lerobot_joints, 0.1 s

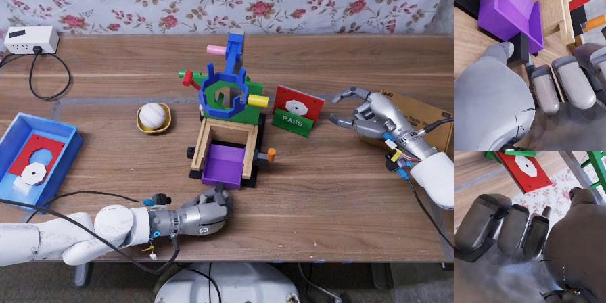R joints 6 -76 -107 -87 39 37 -22, 596 -263 182, 29 85 -44, -93 36 6, 35, tips -49 -138 235, -46 -183 236, -19 -143 134, -1 -140 129, 18 -149 122. L joints -16 49 132 -97 119 29 12, 464 12 29, 88 -30 -37, -27 -95 14, 14, tips -55 153 223, -54 176 224, -29 149 127, -8 150 123, 8 157 114. Camera 149 -4 863, 46 -1 -89, -4 -100 -1
{"right_j1.pos": 6.3, "right_j2.pos": -76.3, "right_j3.pos": -107.1, "right_j4.pos": -87.1, "right_j5.pos": 39.4, "right_j6.pos": 37.1, "right_j7.pos": -21.7, "right_grip.pos": 36, "right_thumb_x.pos": -48.5, "right_thumb_y.pos": -138.2, "right_thumb_z.pos": 235.3, "right_index_x.pos": -46.1, "right_index_y.pos": -183.2, "right_index_z.pos": 235.6, "right_middle_x.pos": -18.9, "right_middle_y.pos": -142.7, "right_middle_z.pos": 133.6, "right_ring_x.pos": -1.1, "right_ring_y.pos": -140.2, "right_ring_z.pos": 128.6, "right_little_x.pos": 18.4, "right_little_y.pos": -148.8, "right_little_z.pos": 122.4, "left_j1.pos": -16.4, "left_j2.pos": 49.0, "left_j3.pos": 132.5, "left_j4.pos": -96.8, "left_j5.pos": 119.1, "left_j6.pos": 29.2, "left_j7.pos": 12.1, "left_grip.pos": 14, "left_thumb_x.pos": -55.2, "left_thumb_y.pos": 153.0, "left_thumb_z.pos": 222.8, "left_index_x.pos": -54.3, "left_index_y.pos": 175.6, "left_index_z.pos": 223.7, "left_middle_x.pos": -29.0, "left_middle_y.pos": 149.2, "left_middle_z.pos": 126.9, "left_ring_x.pos": -8.2, "left_ring_y.pos": 150.1, "left_ring_z.pos": 122.9, "left_little_x.pos": 8.4, "left_little_y.pos": 157.3, "left_little_z.pos": 113.7}

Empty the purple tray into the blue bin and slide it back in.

{"right_j1.pos": 6.3, "right_j2.pos": -76.3, "right_j3.pos": -107.1, "right_j4.pos": -87.1, "right_j5.pos": 39.4, "right_j6.pos": 37.1, "right_j7.pos": -21.7, "right_grip.pos": 38, "right_thumb_x.pos": -48.2, "right_thumb_y.pos": -139.1, "right_thumb_z.pos": 235.1, "right_index_x.pos": -45.8, "right_index_y.pos": -182.5, "right_index_z.pos": 235.4, "right_middle_x.pos": -18.9, "right_middle_y.pos": -142.6, "right_middle_z.pos": 133.7, "right_ring_x.pos": -1.1, "right_ring_y.pos": -140.2, "right_ring_z.pos": 128.7, "right_little_x.pos": 18.4, "right_little_y.pos": -148.9, "right_little_z.pos": 122.4, "left_j1.pos": -16.3, "left_j2.pos": 48.2, "left_j3.pos": 131.9, "left_j4.pos": -95.5, "left_j5.pos": 118.2, "left_j6.pos": 29.1, "left_j7.pos": 12.9, "left_grip.pos": 0, "left_thumb_x.pos": -55.3, "left_thumb_y.pos": 152.9, "left_thumb_z.pos": 222.9, "left_index_x.pos": -54.3, "left_index_y.pos": 175.5, "left_index_z.pos": 223.6, "left_middle_x.pos": -29.0, "left_middle_y.pos": 149.2, "left_middle_z.pos": 126.9, "left_ring_x.pos": -8.3, "left_ring_y.pos": 150.1, "left_ring_z.pos": 122.8, "left_little_x.pos": 8.4, "left_little_y.pos": 157.3, "left_little_z.pos": 113.6}
